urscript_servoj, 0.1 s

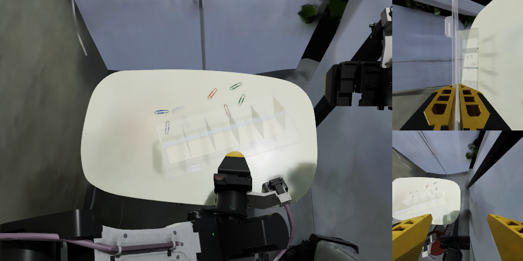R joints -12 76 97 -84 -6 -10, 272 -267 302, 47 2 -88, 1 -100 -2, 94. L joints -82 92 43 -1 -66 36, 198 -71 126, 95 -13 -30, -31 -8 -95, 2. Camera 1 -2 853, 33 1 -94, 0 -100 -1
servoj([-0.2096, 1.3277, 1.6969, -1.4632, -0.1117, -0.1798]) # right
rq_move(0) # right
servoj([-1.4292, 1.5975, 0.7442, -0.0116, -1.1530, 0.6238]) # left
rq_move(249) # left

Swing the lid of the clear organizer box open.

servoj([-1.4315, 1.5969, 0.7505, -0.0311, -1.1738, 0.6165]) # left
rq_move(255) # left
